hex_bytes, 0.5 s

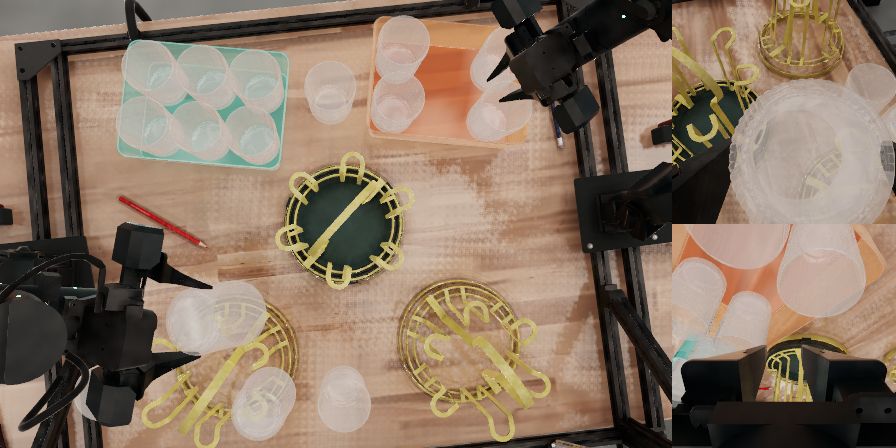R 232 641 218, -48 86 -19, 54 12 -83, 29. L -148 513 -81, 75 65 -12, -16 1 -99, 70. Camera 799, 1 100 4, 100 -1 0

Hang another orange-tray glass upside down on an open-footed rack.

8C77D089E717AE772A9F87718AC7EC75157581C48E
